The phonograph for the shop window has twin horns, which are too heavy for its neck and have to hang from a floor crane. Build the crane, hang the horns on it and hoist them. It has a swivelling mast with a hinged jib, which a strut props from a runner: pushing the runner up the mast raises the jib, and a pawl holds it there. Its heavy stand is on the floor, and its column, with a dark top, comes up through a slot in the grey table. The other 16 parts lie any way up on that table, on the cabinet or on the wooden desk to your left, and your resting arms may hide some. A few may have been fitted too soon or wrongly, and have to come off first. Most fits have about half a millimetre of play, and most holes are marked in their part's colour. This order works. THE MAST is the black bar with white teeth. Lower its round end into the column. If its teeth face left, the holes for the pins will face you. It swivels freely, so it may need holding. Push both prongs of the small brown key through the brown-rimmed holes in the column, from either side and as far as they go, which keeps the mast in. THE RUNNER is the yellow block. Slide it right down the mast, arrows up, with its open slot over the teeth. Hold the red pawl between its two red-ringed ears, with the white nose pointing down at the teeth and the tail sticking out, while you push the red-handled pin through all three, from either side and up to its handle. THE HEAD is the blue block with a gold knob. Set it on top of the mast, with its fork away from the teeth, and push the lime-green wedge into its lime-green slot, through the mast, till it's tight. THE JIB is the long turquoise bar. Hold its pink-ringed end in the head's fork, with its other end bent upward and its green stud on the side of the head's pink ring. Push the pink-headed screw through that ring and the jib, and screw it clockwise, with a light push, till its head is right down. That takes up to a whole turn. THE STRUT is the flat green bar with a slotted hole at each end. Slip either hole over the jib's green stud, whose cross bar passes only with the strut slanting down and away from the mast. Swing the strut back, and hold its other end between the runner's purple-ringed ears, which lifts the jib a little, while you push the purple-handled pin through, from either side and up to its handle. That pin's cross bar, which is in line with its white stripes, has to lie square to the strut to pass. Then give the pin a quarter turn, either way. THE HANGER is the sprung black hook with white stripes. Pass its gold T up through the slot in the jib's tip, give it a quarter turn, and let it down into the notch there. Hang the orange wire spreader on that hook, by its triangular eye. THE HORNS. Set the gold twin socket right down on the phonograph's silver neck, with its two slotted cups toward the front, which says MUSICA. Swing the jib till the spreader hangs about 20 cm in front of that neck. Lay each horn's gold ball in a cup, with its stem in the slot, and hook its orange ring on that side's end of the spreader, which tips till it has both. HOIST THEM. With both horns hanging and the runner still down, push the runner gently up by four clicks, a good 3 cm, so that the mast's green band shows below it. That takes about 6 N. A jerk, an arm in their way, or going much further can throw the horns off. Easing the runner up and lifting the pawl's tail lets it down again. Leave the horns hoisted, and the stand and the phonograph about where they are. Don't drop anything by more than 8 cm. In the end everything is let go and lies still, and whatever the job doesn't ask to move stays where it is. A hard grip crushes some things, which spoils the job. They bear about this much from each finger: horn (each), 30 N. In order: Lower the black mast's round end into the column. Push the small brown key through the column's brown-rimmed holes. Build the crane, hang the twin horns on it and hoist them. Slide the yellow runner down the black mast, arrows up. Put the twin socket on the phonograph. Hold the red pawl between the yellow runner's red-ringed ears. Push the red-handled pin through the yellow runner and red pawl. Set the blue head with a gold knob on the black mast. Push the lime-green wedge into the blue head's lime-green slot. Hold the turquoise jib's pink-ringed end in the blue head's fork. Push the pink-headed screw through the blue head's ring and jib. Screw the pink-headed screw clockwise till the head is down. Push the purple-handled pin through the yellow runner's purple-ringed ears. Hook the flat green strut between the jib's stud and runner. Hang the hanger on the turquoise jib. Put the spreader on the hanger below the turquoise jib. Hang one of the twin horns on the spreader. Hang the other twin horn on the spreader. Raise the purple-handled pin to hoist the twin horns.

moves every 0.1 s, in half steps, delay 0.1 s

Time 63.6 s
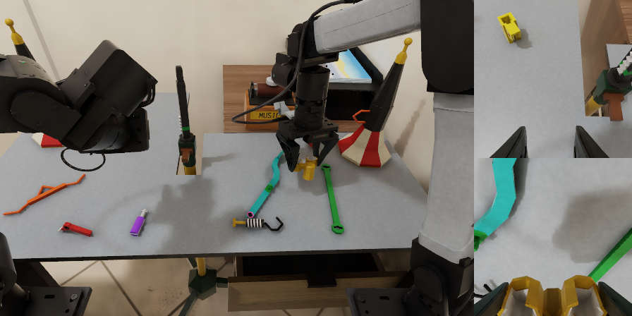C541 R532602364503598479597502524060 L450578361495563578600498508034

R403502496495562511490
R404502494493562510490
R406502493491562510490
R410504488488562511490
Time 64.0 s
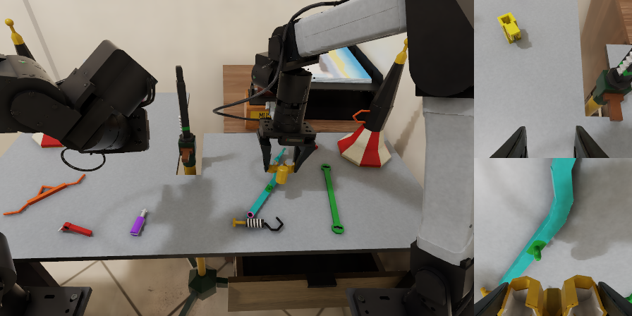C541 R517602362491597478600507494060 L450578361495562578600498508034

R413504484486562511490
R418506475483562508490
R424508469477562506490
R427512466474560505490
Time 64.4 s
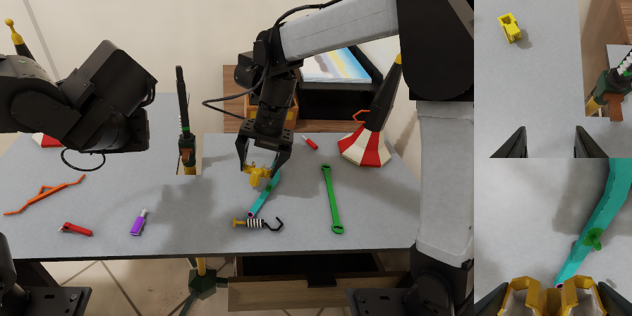C541 R505602359480596478594512467060 L450578361495562578600498508034

R430514462472560504490
R430514460470558504490
R431514459468558503490
R427508464466556502490
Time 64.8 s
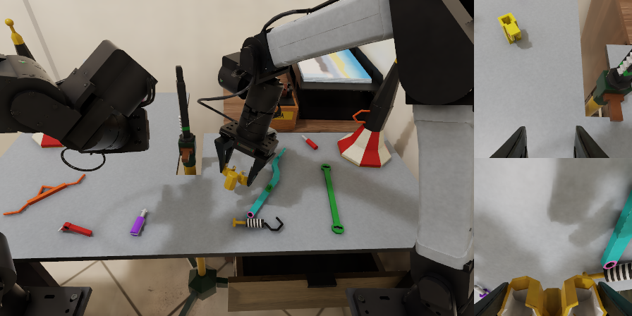C541 R496602355471593477583512446060 L450578361495562578600498508034

R426504468465554504490
R444504479472540502490
R451512498475540501490
R455520512476540497490
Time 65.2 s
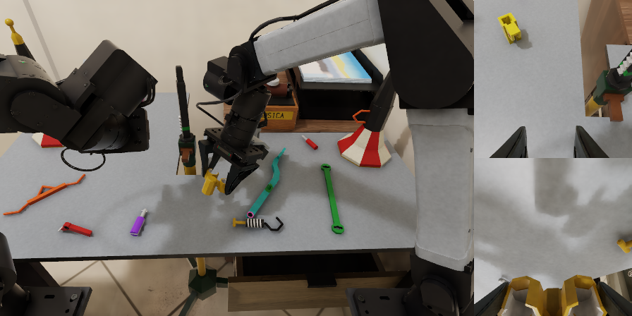C541 R488603352465590473570505428060 L450578361495562578600498508034

R460518515480534498490
R470520510485522500490
R475520505493514502490
R480522504495508503490
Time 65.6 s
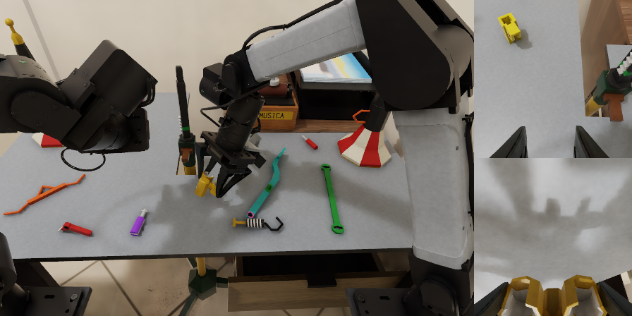C541 R485606354462588473560501420060 L450578361495562578600498508034

R488524498494504500490
R494530492490502497490
R495534490490502497490
R495536490492502498490
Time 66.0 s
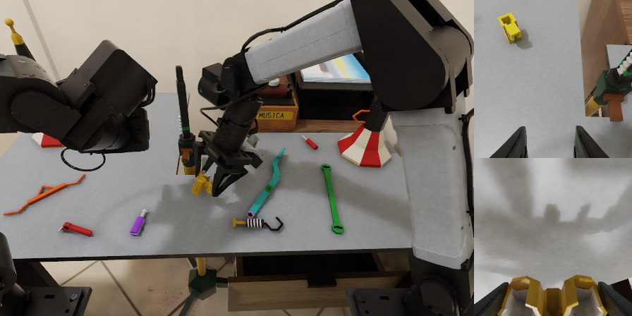C541 R484607355461588474559502419060 L450578361495562578600498508034

R495536490492502498490
R497530489492502498490
R497526489492502498490
R495520488492502498490
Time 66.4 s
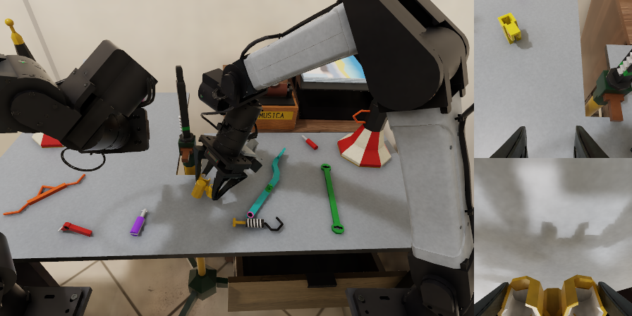C541 R484610355461588474559502419060 L450578361495562578600498508034

R495518490492502498490
R495516490492502498490
R495516490492502498490
R494512492494500498490
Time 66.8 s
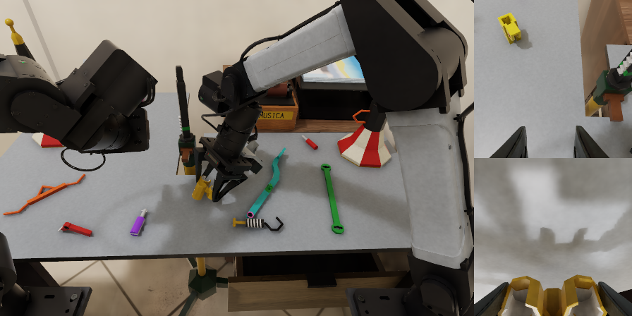C541 R484611354461588473558500419060 L450578361495562578600498508034

R495506496
R496500501
R497496503
R497496503
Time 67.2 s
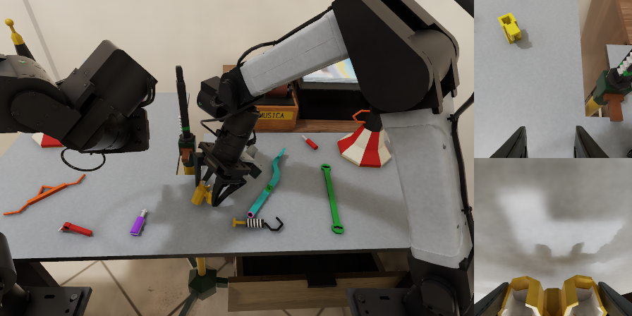C541 R484612353462588471558498419060 L450578361495562578600498508034

R497496503
R497496503
R497496503
R496496505
R497498503
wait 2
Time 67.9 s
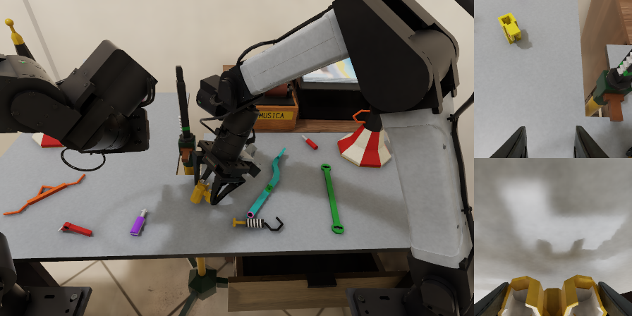C541 R483612353461588471558499419060 L450578361495562578600498508034

hold
R500508500
R499516502
R500522500
R502526501
R503520497
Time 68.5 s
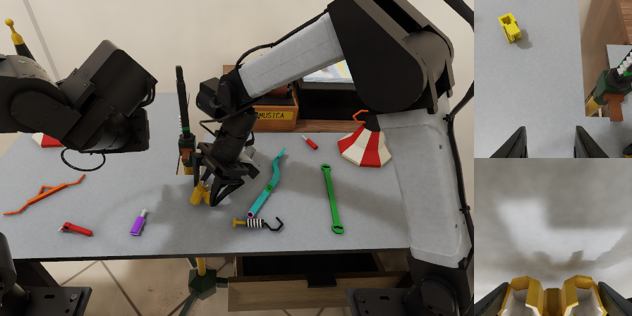C541 R482614354461588472558500419060 L450578361495562578600498508034

R508516494
R509512492499500498524
R509510492499500498524
R509510490499500498520
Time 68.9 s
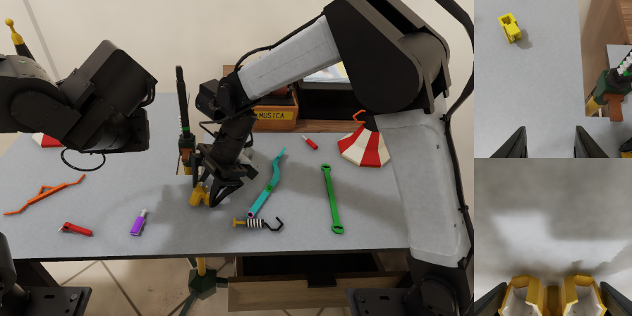C541 R482614355461588472558500419082 L450578361495562578600498508034

R509510490
R509510490
R506506493
R506488508501500502500
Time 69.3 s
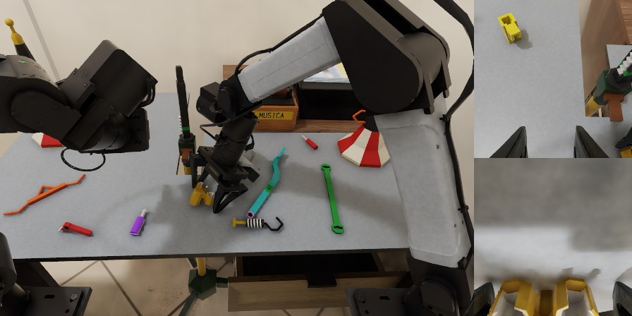C541 R483616353462588471558499419082 L450578361495562578600498508034

R504470520505500504500
R508452529507502506500
R508432538510502509500
R522414538508500507500
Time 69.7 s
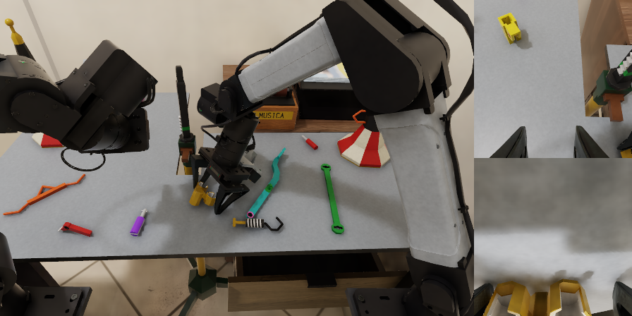C541 R486614354463588470557495418082 L450578361495562578600498508034

R530400532505498506500
R517416528508496507500
R502440528511496512500
R494458521512496510500
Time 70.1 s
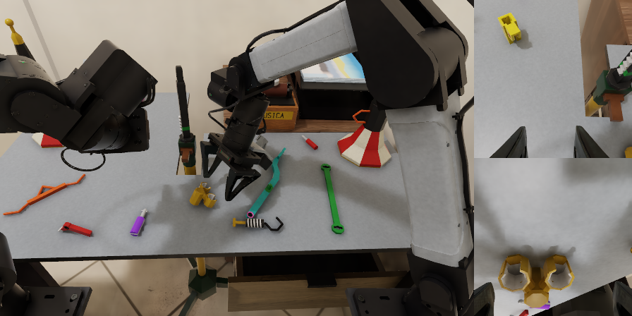C541 R489607355464588469557494418082 L450578361495562578600498508034

R497464518510496509500
R496464520508498509500
R497464518508498509500
R495466517508498509500
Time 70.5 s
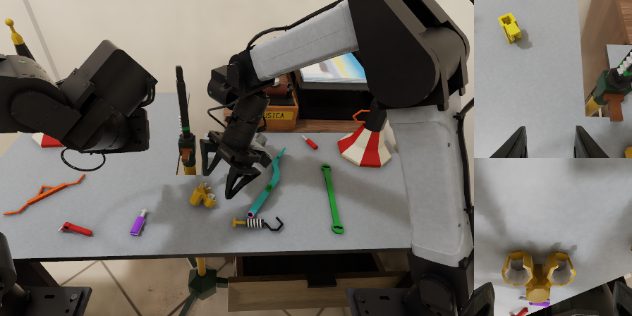C541 R489605357463588470558497419082 L450578361495562578600498508034

R497474512507498506500
R496488505
hold
hold
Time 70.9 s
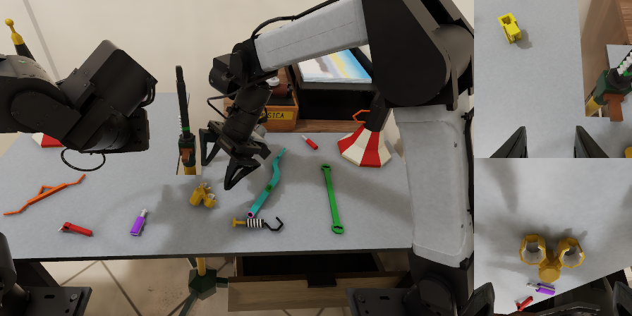C541 R488602358461588472559500419082 L450578361495562578600498508034

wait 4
R502504499500498500500 L491504510503498505500
R504508499501494502500 L484508520503496509500
R508512494503486505500 L461516539509492519500
R513516491504478507500 L447526553510490528500
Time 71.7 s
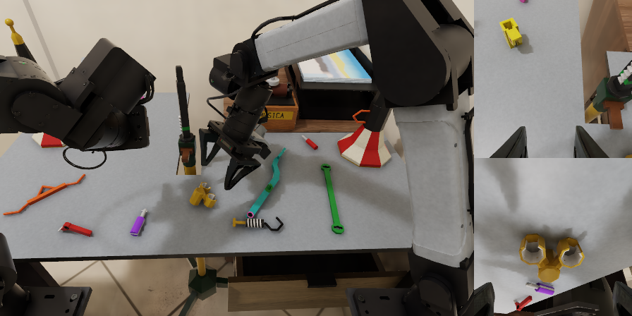C541 R489602358461587472561501421082 L448577364493559581599497511034

R514518488502480507500 L448528543507494531500
R515520486504476507500 L453528546505492533519
R515518486505472510500 L456524558507490531519
R512516487507470512500 L454526564509486532509
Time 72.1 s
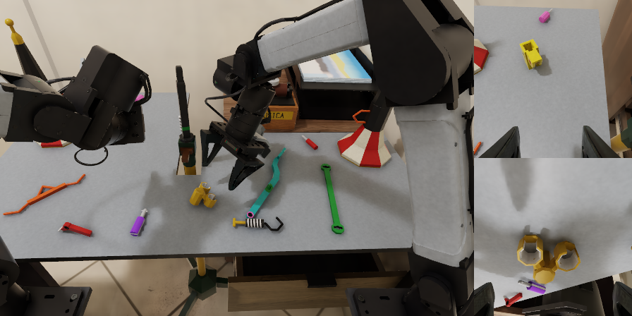C541 R490603358460586470570508429082 L441580376480548585598505520052

R512518487507468512500 L457524567510484528500
R512520487507468512500 L464520571512482524500
R512522487507466512500 L468516574512480522500
R514522488507466512500 L472526573511478518500
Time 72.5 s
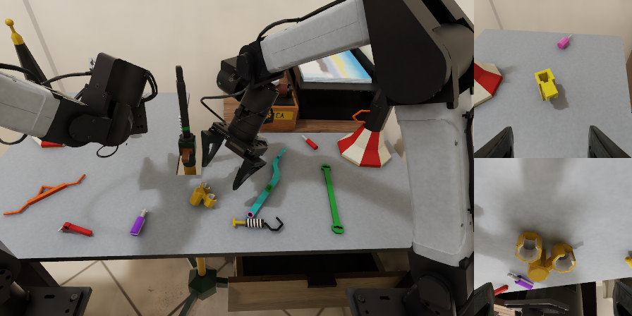C541 R491603358457585468579518441082 L436583388467537587594509532052

R512522489508466515500 L475530576514476515500
R512524489508468515500 L479532571513476512500
R512524487508468515500 L477546562512476508500
R513524485508468515500 L479554556515474505500
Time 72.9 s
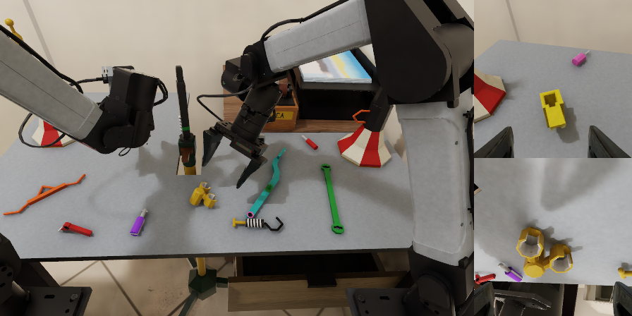C541 R492603358456583467584526453082 L433588399457528586590507543052

R510524486508468515500 L482562555516474503500
R510524488508468515500 L483574543512478502500
R510526488508468515500 L484578533513482500500
R512528487506468514500 L484582526511484499500
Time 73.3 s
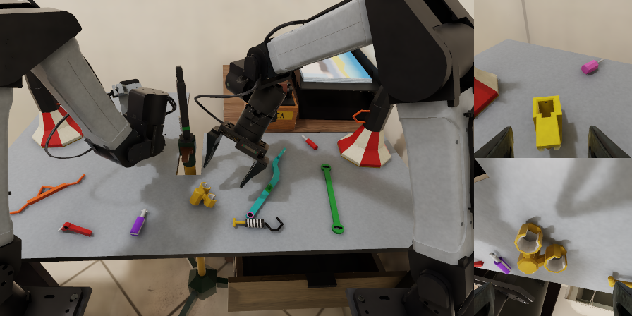C541 R492603358454582466588536468082 L431599406447520583584500554052

R511530484502476509500 L488560519504488499500
R511530484505472512500 L490534512499492502500
R510532486509468517500 L492506512
R513532485513462520500 L497504512
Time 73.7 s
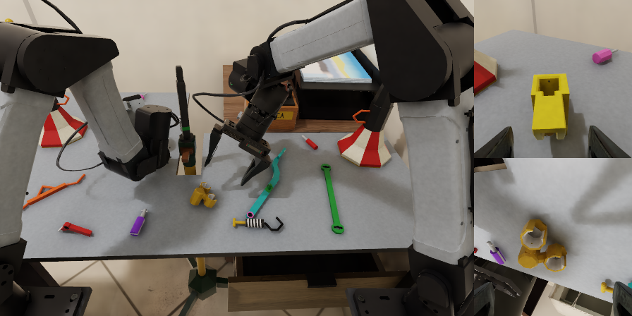C541 R493602359451580465587545483082 L429606407443518580582500558052

R513532485514458523500 L497508510
R510528486515456525500 L500508508
R510530486515456525500 L500508508
R513530485517456526500 L500508508
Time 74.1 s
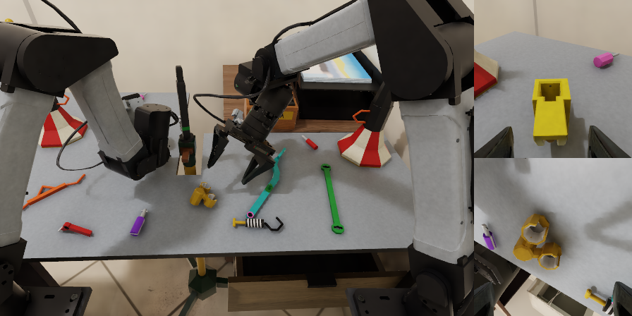C541 R494602359448577464581558508082 L429606408443518580581500558052

R513532485517458526500 L500508508
R511532484519458527500 L500508506
R510528486519458529500 L501506502
R508526486519458529500
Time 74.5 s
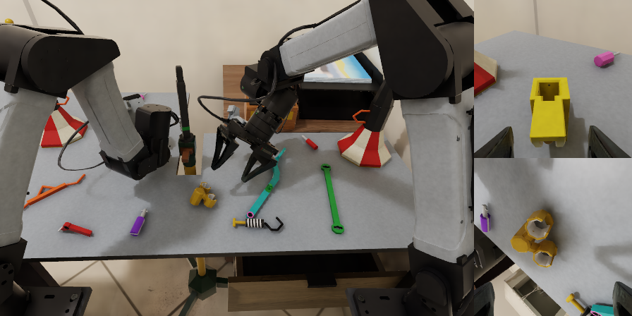C541 R495602360445574463568566531082 L428607408443518580581500558052

R508526486521458529500
R509528484521458529500
R511530484521460529500
R510528486522460530500
